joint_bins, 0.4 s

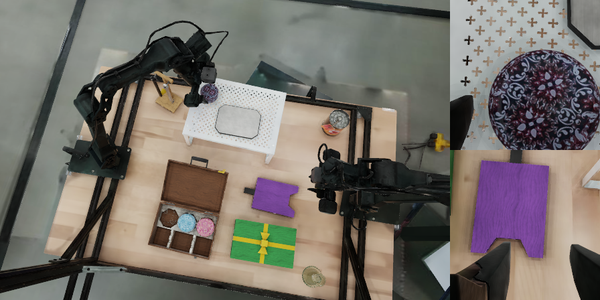R joints 2 54 59 -66 1 1, -1 -244 218, 0 46 -89, 100 0 0, 34. L joints 47 106 96 -63 18 46, 262 131 199, -1 -45 -89, -100 3 -1, 79. Camera -198 -5 1147, 27 4 -96, 16 -99 0

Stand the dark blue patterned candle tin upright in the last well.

128 128 128 128 128 128 108 127 129 127 129 128 127 253
